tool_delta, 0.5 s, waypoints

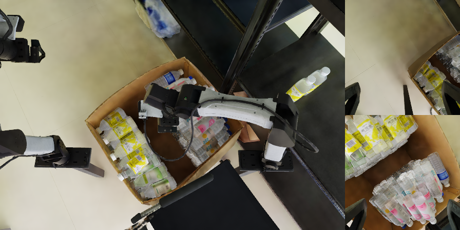R -29 816 307, -31 92 24, -2 -26 97, 98. L -457 660 446, 2 89 45, 100 -1 -2, 98. Camera 969, 1 94 34, 100 -1 0

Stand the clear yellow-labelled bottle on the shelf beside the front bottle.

R568337622526495428500
